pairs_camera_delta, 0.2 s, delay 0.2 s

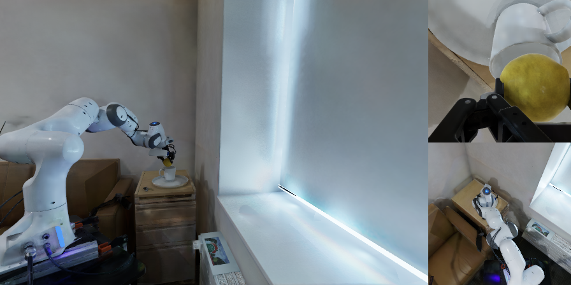R -344 145 1563, 12 79 61, -97 -5 25, 62. Camera 553, 2 -99 -13

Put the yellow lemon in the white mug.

position x=+5 y=-4 z=+19 rotation rx=+3.6 ry=-0.9 rz=-0.8 grip=-40
